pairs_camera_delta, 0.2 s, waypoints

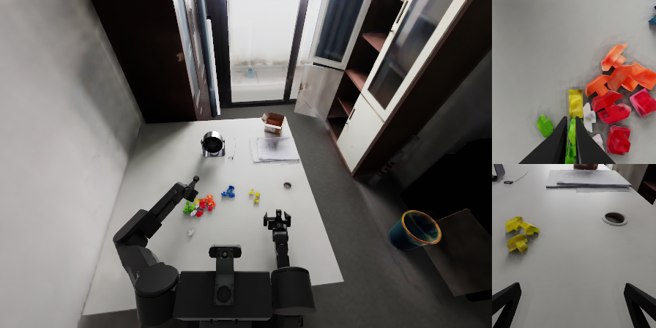R 168 280 1190, -1 -49 87, 100 -2 0, 99. L -308 193 1240, 16 37 91, 87 39 -31, 8. Camera 1158, 1 -63 -77

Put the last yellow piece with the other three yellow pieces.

L: position x=+0 y=-4 z=-2 rotation rx=+0.6 ry=+0.5 rz=+0.2 grip=+1
